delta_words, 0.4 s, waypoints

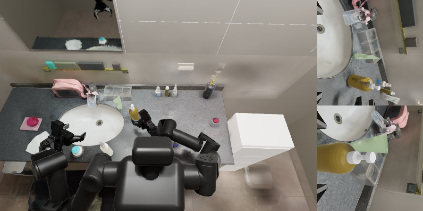R -122 1096 523, -55 47 69, 79 0 62, 84. L -434 937 365, 34 58 74, 91 1 -42, 107. Camera 1235, 2 87 48, 100 -2 0

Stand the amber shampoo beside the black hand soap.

R left 42 down 47 away 56 tipaway 0 open 1
